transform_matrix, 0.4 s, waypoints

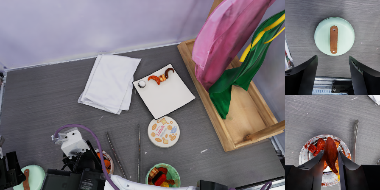R 262 157 126, 70 15 -70, 24 -97 4, 26. L 250 418 102, 29 1 -96, 5 -100 1, 57. Camera 147 2 769, 42 -10 -90, -22 -98 0
right matrix: 0.676 0.243 0.696 0.262 0.196 -0.969 0.149 0.157 0.711 0.035 -0.703 0.126; gripper: 0.026
left matrix: 0.956 0.051 0.289 0.250 0.050 -0.999 0.010 0.418 0.289 0.005 -0.957 0.102; gripper: 0.057

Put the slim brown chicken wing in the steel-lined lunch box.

right matrix: 0.667 0.323 0.671 0.250 0.235 -0.946 0.221 0.189 0.707 0.010 -0.707 0.109; gripper: 0.000
left matrix: 0.956 0.050 0.289 0.250 0.050 -0.999 0.010 0.418 0.289 0.004 -0.957 0.102; gripper: 0.058
